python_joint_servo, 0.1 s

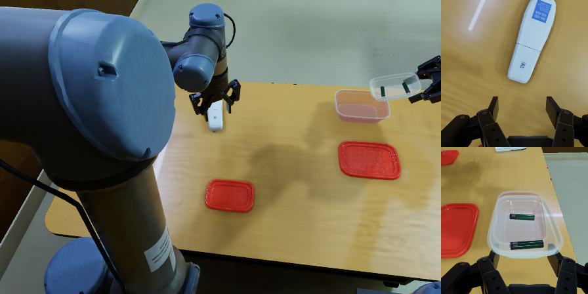R joints -104 -124 -89 -73 136 -112, 610 -401 104, 0 74 -67, 100 0 0, 67. L joints -94 -102 -115 -53 90 -35, 494 138 88, 1 0 -100, 50 -87 0, 66. Camera -105 2 760, 58 13 -81, 14 -99 -7
right.servo_j([-1.817, -2.161, -1.553, -1.271, 2.378, -1.948])
right.gripper.move(0.067)
left.servo_j([-1.635, -1.778, -1.999, -0.931, 1.574, -0.606])
left.gripper.move(0.066)

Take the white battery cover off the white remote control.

right.gripper.move(0.027)
left.servo_j([-1.602, -1.892, -1.912, -0.909, 1.579, -0.307])
